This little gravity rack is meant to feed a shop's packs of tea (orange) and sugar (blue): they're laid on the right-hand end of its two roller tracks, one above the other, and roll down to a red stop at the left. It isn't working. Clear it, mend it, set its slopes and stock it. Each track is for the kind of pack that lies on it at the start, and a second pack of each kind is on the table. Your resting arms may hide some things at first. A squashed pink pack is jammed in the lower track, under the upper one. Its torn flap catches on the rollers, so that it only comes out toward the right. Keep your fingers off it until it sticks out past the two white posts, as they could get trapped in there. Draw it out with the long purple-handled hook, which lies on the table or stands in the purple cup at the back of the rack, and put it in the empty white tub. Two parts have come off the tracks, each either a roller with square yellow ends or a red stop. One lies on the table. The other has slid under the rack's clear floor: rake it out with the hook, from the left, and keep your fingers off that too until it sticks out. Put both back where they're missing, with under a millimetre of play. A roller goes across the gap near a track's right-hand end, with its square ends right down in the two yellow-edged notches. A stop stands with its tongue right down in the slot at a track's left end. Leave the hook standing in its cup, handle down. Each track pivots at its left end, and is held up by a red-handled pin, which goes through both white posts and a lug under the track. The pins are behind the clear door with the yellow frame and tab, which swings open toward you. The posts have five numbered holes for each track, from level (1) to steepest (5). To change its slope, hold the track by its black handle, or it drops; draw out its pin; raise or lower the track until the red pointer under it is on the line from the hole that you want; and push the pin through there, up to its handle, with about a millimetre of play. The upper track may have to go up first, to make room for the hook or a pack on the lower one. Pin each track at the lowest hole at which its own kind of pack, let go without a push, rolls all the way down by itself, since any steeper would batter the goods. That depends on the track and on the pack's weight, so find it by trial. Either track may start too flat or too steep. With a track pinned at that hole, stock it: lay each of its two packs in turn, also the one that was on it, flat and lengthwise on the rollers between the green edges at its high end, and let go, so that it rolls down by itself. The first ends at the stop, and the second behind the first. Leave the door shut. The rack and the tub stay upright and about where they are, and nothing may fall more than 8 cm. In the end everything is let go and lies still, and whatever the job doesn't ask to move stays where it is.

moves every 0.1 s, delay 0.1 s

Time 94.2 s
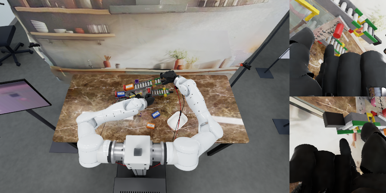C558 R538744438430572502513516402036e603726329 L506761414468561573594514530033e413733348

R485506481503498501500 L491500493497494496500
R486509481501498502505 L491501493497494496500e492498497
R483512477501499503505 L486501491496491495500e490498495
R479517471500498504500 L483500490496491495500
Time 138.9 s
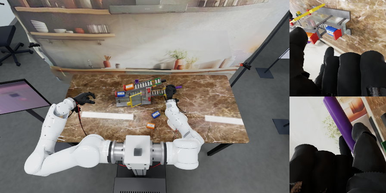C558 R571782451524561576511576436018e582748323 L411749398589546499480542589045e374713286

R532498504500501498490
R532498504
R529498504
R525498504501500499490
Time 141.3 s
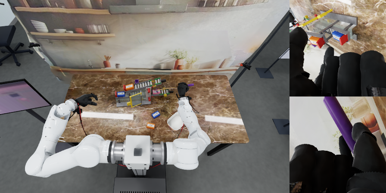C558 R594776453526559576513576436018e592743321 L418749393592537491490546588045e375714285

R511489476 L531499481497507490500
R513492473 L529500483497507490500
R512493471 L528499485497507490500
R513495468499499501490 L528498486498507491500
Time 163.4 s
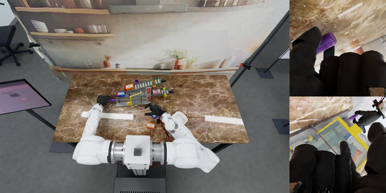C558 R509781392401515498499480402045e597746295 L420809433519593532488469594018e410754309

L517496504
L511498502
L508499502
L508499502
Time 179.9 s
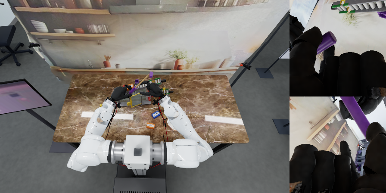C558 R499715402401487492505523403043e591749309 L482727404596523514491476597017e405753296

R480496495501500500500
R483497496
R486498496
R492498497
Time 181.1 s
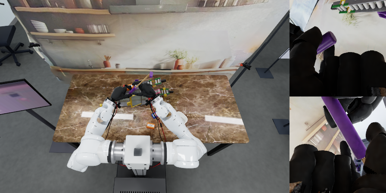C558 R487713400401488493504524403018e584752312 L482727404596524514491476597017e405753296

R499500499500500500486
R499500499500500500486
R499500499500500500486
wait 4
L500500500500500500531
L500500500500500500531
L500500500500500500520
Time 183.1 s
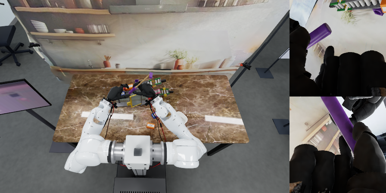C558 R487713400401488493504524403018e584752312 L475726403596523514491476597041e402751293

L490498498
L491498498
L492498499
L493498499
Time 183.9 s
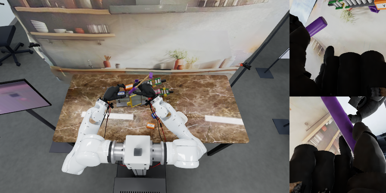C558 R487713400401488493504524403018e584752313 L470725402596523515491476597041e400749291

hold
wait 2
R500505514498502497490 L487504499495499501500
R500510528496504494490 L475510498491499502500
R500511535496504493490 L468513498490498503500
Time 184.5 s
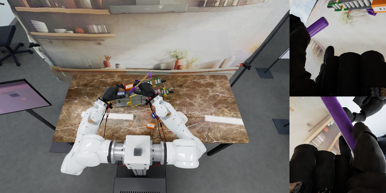C558 R487716405400492496503521402018e583751315 L465726402596525513491482598041e398748290

R499506523498502496490 L478509499494498502500
R499507523497503496490 L478510499494498502500
R498511529496504494490 L474513498490499502500
R499511535496504493490 L468514498489498503500
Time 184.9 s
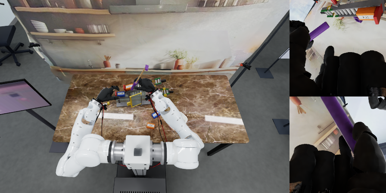C558 R488720416400499501499516401018e581750322 L456730401595530511491494599041e394744286

R499506523497502496490 L478509499494498502500
R499506523497503496490 L478509499494498502506
R498510529496504494490 L473512498490498502506
R498511535495504493490 L467513499489497503500
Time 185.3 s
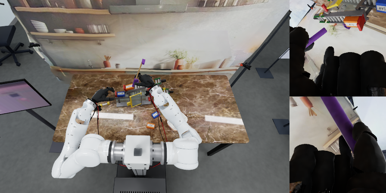C558 R488723427400507505496511401018e577748329 L446734400594534509489505599046e391740285

R498506523497502496490 L478509499494498502500
R499506523498503496490 L478509499494499501500
R498511529496504494490 L474512498491499502500
R498512534495504493490 L467513499490498503500
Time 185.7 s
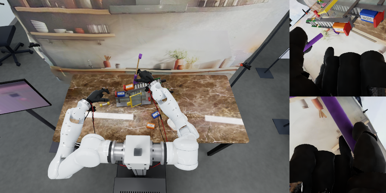C558 R488727439402515509491505401018e574744336 L436739400592538506487515598046e388737284

R499506522497502496490 L479508499493498501500
R499506523497503496490 L478509499493498502500
R498510529496504494490 L473512497491499502500
R498510531496504494490 L469512499490498502500
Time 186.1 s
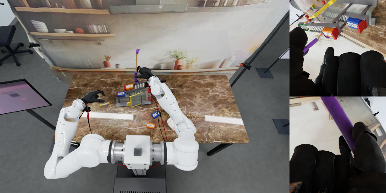C558 R488731449403523513487501401018e569740342 L426743399591541503485526595046e385734284

R499507523497502495490 L478509499493498502500
R499509511498501498490 L482507499495498502500
R499511504 L483507499494498501500
R499512501 L484506500495499501500
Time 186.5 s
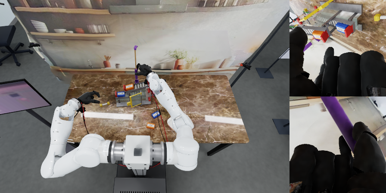C558 R489735455405526514485498401018e566737347 L419746399590544501482535592046e383731285

R499511501 L487505500496499501500
R499509501 L489503500497499500500
R499508500 L491503500497499500500
R499507500 L492503500
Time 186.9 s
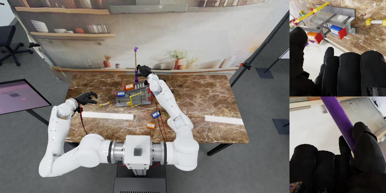C558 R489738456405526514485498401018e565737346 L414748398589545499481539590046e381729286

R498506500500500499490 L492502500498499501500
R498506501 L492502500497499501500
R498505500 L493502500
R499503500 L496501500
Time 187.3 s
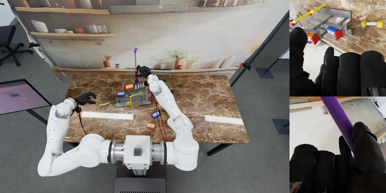C558 R489740456405527514485498401018e565738346 L412749398589546499480541589046e381728287

R499502500 L498500500
hold
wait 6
R500505499
R500510499
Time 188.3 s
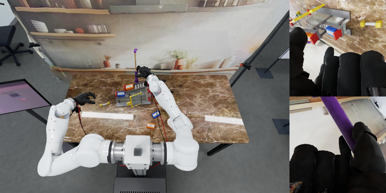C558 R488741456405527514485499401018e565738346 L411749398589546499480541589046e381728287

R500515499
R500515500
R500513500
R501510500
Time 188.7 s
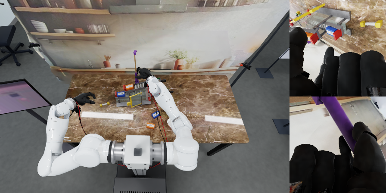C558 R488745456405527514485499401018e564739345 L411749398589546499480541589046e381728287

R500507499
R500506500
R500508500
R500509500
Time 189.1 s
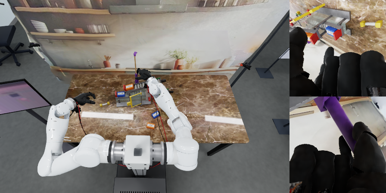C558 R488748456405527514485499401018e564740344 L411749398589546499480541589046e381728287

R500509499
R500506500
R500502500
hold
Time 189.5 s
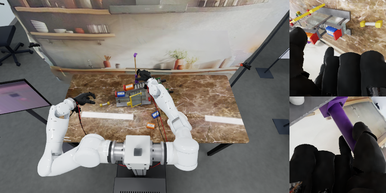C558 R488751456405527514485498401018e563740344 L411749398589546499480541589046e381728287

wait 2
R500500500499500500529
R500500500499500500529
R500499500500500500519
hold
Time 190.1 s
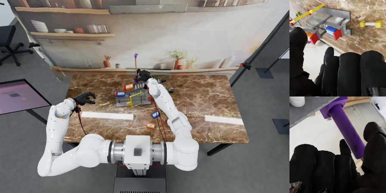C558 R488751456405527514485498401040e564740344 L411749398589546499480541589046e381728287

hold
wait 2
R510497499
R516495499
R518496499
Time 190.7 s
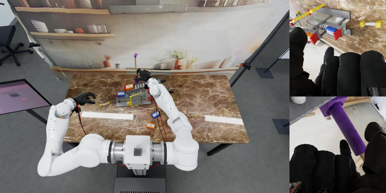C558 R491749455405528514485498401040e565740344 L411749398589546499480541589046e381728287

R510499499
R508499499
R509499498
R510499499
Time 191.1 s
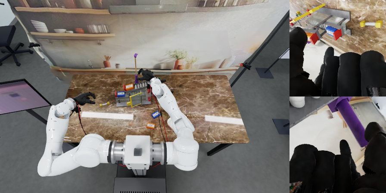C558 R495748455405527514485498401040e568740343 L411749398589546499480541589046e381728287

R508499499
R508499499
R508499499
R507499499
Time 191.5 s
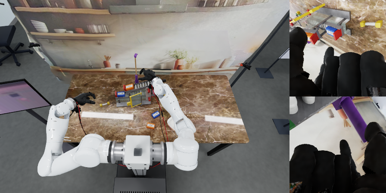C558 R498747454405528514485498401040e570741342 L411749398589546499480541589046e381728287

R504500499
R502501500
R501501500
R501501500
R501501500
R501501500
R501501500
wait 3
R509500487503500496500
R517498475506499492500
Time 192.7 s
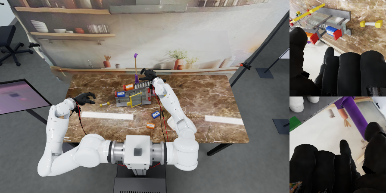C558 R501747453405529515484500401040e574741339 L411749398589546499480541589046e381728287

R517497470506498491500
R516498469506497492505
R518501469507497492505
R519503471507498492500
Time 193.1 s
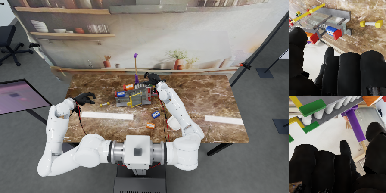C558 R508747440410540515488510401044e584742330 L411749398589546499480541589046e381728287

R520505472506497493500
R521507472506497494500
R523509474506497495500
R523512476505497495505
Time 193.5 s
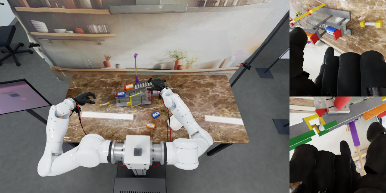C558 R517749429413547515493519402044e595741320 L411749398589546499480541589046e381728287

R525516479504497495505
R524516481504497495500
R525519486503497495500
R525522489502497495500
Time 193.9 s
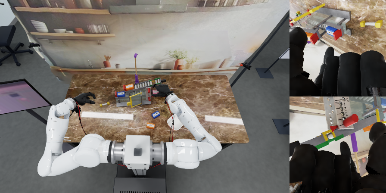C558 R526756421416552514500525403048e603738311 L411749398589546499480541589046e381728287

R527524492501498495500
R525526499500498494505
R524527506499498493505
R523526509498498493500
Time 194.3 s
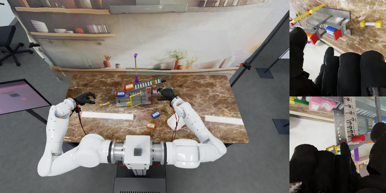C558 R537766420420559511505525403051e606736309 L411749398589546499480541589046e381728287

R520523517497499492500
R517523523496500492500
R513520525496500492500
R510518528495500491500
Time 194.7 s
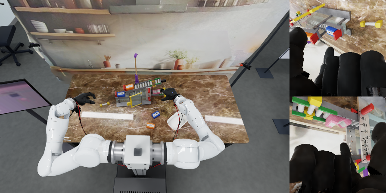C558 R545776427427568506509518402051e603736315 L411749398589546499480541589046e381728287

R507515531494500491500
R506512530495500492500
R504506520497500495500
R502504516497500496500
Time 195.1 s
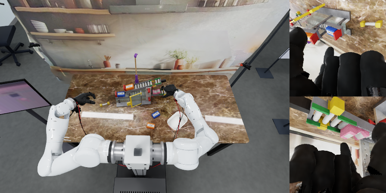C558 R548781437434575500510509401051e598736326 L411749398589546499480542589046e381728287

R501505517497500495500
R500504517498500496500
R500503514498500497500
R500503510498500497500
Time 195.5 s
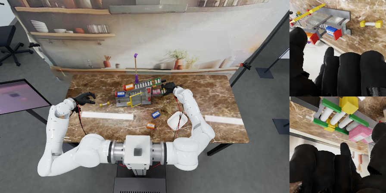C558 R549784443438579497510504401051e594734332 L411749398589546499480541589046e381728287

R499502509499500497500
R499502508499500498500
R498502507499500498500
R498503507499500497500
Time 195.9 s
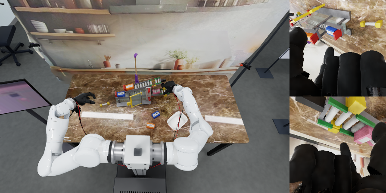C558 R550784446441580496509502400051e591733336 L411749398589546499480541589046e381728287

R498503507
R497502504
R496501501
R497500500
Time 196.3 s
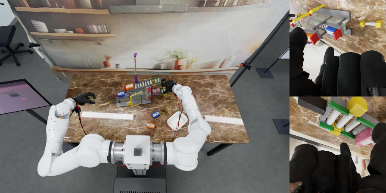C558 R550785448442581495509501400051e589733338 L411749398589546499480541589046e381728287

R498499500
R498499500
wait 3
R491503501
R485506502
R483506502
R488504502
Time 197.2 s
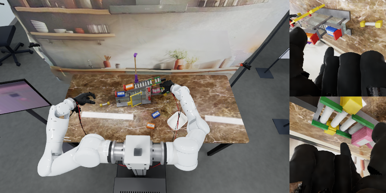C558 R545787448442581495510501400052e588734338 L411749398589546499480541589046e381728287

R491503501
R492503500
R493504499
R493505499
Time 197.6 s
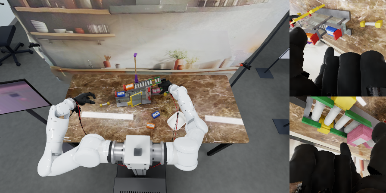C558 R542788449442581495509501400052e586735339 L411749398589546499480542589046e381728287

R493505499
R493505499
R496504499
R498502499499499500495
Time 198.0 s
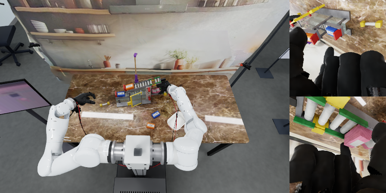C558 R540789449442581495510501400052e585735340 L411749398589546499480542589046e381728287

R499501499499499500495
R499500500500500500491
R499500500500500500491
R499500500500500500491
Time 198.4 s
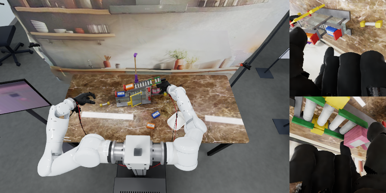C558 R540789449442581495510501400041e584735340 L411749398589546499480541589046e381728287

R500501499499500500491
R500502499499500500491
R500502499500500500495
R500502499500500500495
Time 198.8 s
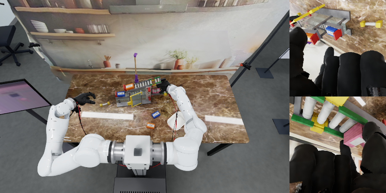C558 R539789449442581495510501400037e584735340 L411749398589546499480541589046e381728287

R500502499499500500495
R501502499499500499505
R501502499
R501502499
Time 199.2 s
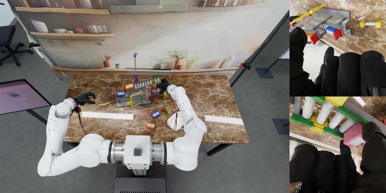C558 R539789449442581495510501400037e585735340 L411749398589546499480541589046e381728287

R500502499
R501502499
R501502499
R500502499
R500502499
R501502499
R501502499
R500502499
R500502499
R509498500
R518493501
R526487503
R526484503
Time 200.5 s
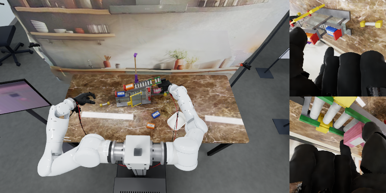C558 R543787449443582494510500401037e586734339 L411749398589546499480542589046e381728287

R528487494500506502500
R528489485500511504500
R528495479498511503500
R524497477498510500500
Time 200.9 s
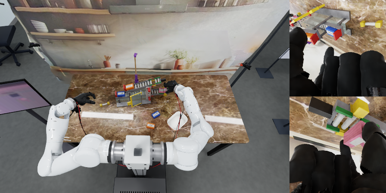C558 R556783443440580500498498400037e595734331 L411749398589546499480542589046e381728287

R524498475498510498500
R523499473498510498500
R515499482499507499500
R513500480498506497500
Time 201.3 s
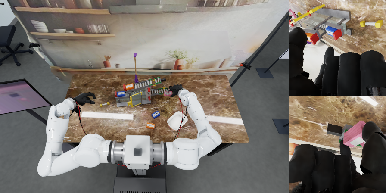C558 R565783434443582506484496401037e603733320 L411749398589546499480542589046e381728287

R517500474498508495500
R519500470498509494500
R510500480499506496500
R509501479499506495500
